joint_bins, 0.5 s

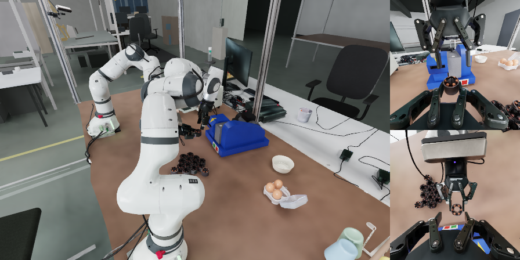R joints 62 34 -25 -85 27 106 -132, 448 -42 187, -26 6 -96, 30 95 -3, 68. L joints -9 54 -58 -123 143 98 -130, 435 -28 129, 91 -29 -30, -31 -95 -2, 44. Camera -126 -927 853, 43 71 -55, 86 -52 0

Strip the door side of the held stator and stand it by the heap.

129 130 130 122 130 137 128 198 127 127 129 128 127 129 127 10
